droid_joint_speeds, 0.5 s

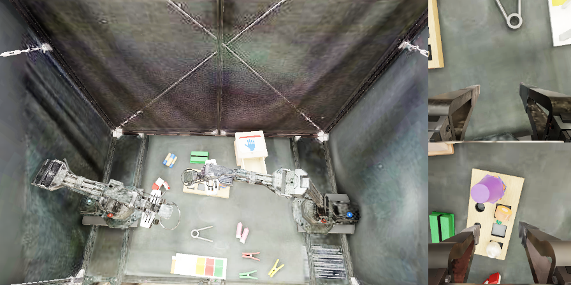R joints -8 31 -31 -7 93 -12, 100 16 169, 11 -8 -99, -99 -7 -10, 50. L joints -12 -36 51 1 54 -2, -50 240 150, -6 -33 -94, -98 21 -1, 53. Camera -231 -4 1239, 44 2 -90, 3 -100 -1

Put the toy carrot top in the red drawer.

[-0.05, 0.42, -0.38, 0.16, 0.21, 0.30, 0.03, 0.00, 0.00, 0.00, 0.00, 0.00, 0.00, 0.00]
